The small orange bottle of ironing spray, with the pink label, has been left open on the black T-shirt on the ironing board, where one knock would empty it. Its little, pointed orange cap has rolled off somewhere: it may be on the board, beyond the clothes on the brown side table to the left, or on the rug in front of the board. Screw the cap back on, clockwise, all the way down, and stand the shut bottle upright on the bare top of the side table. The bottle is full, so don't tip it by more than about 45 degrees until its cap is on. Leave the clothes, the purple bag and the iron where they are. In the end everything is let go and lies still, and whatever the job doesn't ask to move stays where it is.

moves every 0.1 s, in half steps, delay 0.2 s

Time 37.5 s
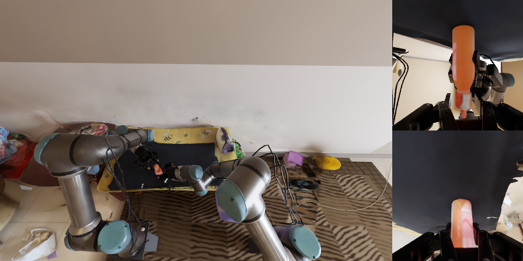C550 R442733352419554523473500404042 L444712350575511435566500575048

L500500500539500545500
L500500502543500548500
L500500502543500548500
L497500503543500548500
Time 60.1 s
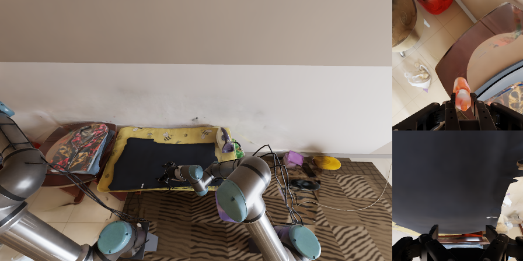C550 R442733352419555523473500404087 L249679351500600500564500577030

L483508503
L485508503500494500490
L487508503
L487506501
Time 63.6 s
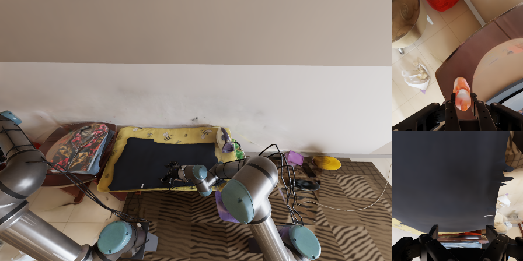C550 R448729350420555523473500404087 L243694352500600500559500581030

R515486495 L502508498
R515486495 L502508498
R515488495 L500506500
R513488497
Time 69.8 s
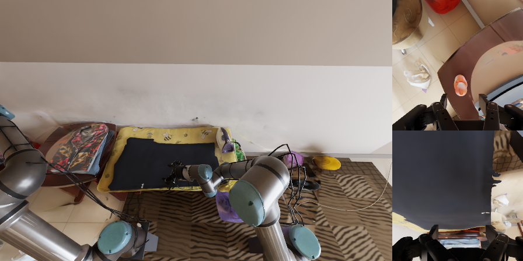C550 R454725348419555523473500404087 L243685352500600500559500581062

done
